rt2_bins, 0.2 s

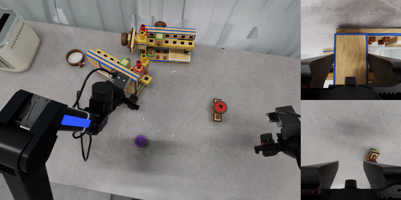R 273 -352 181, 41 1 -91, -21 97 -9, 48. L 447 108 69, 73 -36 -58, 44 90 0, 63. Camera 134 1 757, 37 3 -93, 8 -100 0

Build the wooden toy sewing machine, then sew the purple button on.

0 128 128 128 128 128 128 118 130 127 120 128 128 130 193
